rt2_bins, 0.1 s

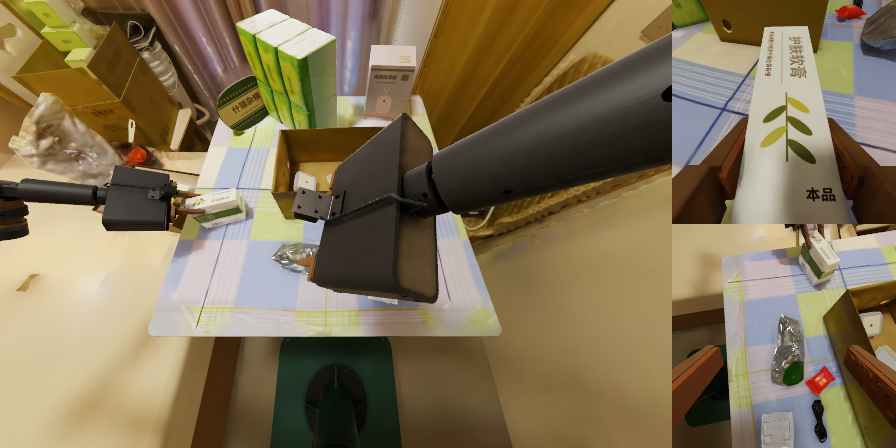R 437 27 262, 11 60 -79, 98 -18 0, 72. L 591 348 75, 22 -79 -58, -96 -27 0, 36. Base. Head 0 66. Camera 346 -1 494, 41 0 -91, 0 -100 0

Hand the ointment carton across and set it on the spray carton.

0 128 128 128 128 128 128 1 128 128 128 128 128 128 126 128 128 128 128 128
